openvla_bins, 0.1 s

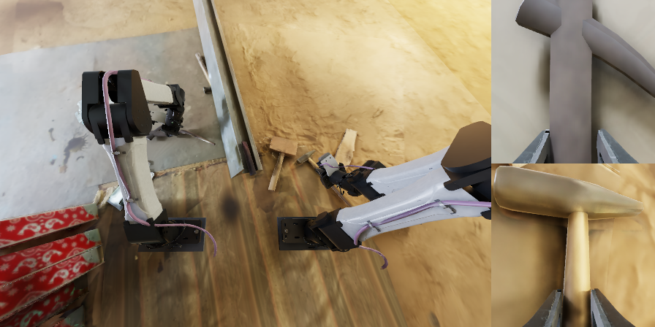R 334 26 659, -25 -30 92, 80 -60 2, 19. L -367 -151 704, -54 34 77, 5 -90 43, 30. Camera 655, 2 -31 -95

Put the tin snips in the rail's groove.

128 128 128 128 128 128 0 133 119 121 131 130 133 0
